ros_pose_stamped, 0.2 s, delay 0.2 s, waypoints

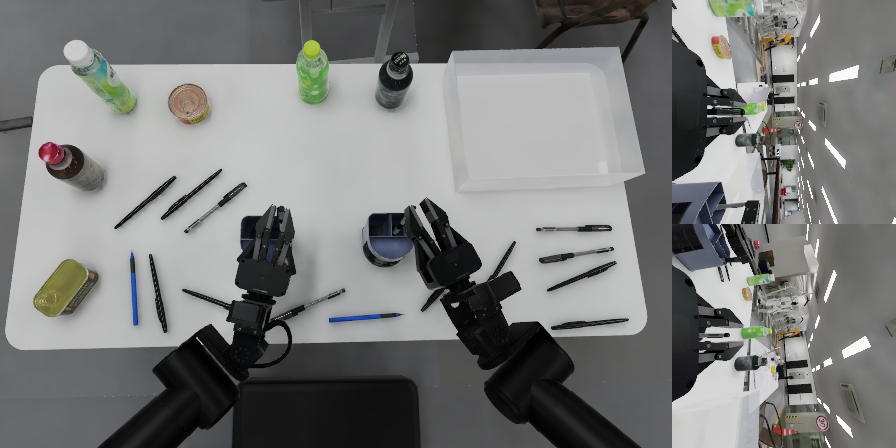R 471 -155 163, 91 41 2, 41 -91 -10, 22. L 470 70 162, 96 -26 12, -25 -97 -6, 17. Camera 302 6 847, 22 -4 -98, -4 -100 3
right_pose: {position: {x: 0.4710, y: -0.1550, z: 0.1631}, orientation: {x: -0.690, y: -0.110, z: -0.691, w: 0.186}}
right_gripper: {position: 0.0220}
left_pose: {position: {x: 0.4700, y: 0.0698, z: 0.1625}, orientation: {x: 0.655, y: -0.106, z: 0.745, w: 0.075}}
left_gripper: {position: 0.0167}

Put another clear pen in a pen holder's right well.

right_pose: {position: {x: 0.4584, y: -0.1614, z: 0.1737}, orientation: {x: -0.691, y: -0.113, z: -0.690, w: 0.185}}
right_gripper: {position: 0.0298}
left_pose: {position: {x: 0.4554, y: 0.0702, z: 0.1751}, orientation: {x: 0.655, y: -0.107, z: 0.745, w: 0.073}}
left_gripper: {position: 0.0301}
